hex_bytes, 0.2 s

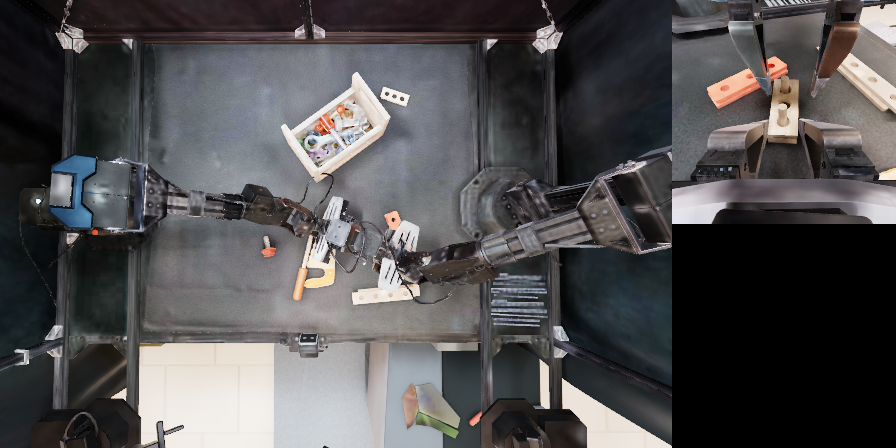R 107 792 -34, -32 94 12, -38 -2 -92, 44. L 65 803 -10, 82 50 -28, -32 -1 -95, 27. Camera 817, 0 100 4, 100 0 0

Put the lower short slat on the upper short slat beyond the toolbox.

80E7F880C8008008005DE800800800800800800C4F
